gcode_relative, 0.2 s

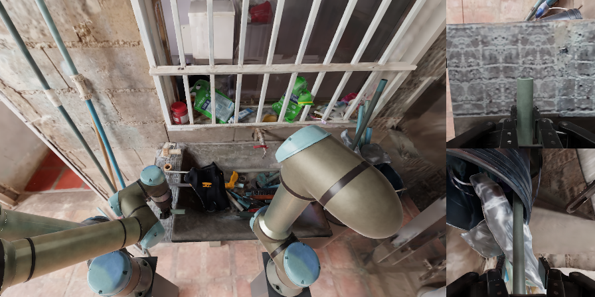R 424 -648 503, 61 -56 -56, 61 79 -13, 46. L 263 186 326, 0 -1 -100, 100 -5 0, 21. Camera -116 -37 1223, 64 -3 -77, -4 -100 1

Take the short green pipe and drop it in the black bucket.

T1 G91 G1 X-14.0 Y38.7 Z24.9 A7.7 B3.3 C-3.2 S45.6
T2 G91 G1 X4.5 Y-5.3 Z50.5 A-1.1 B0.2 C0.1 S0.0
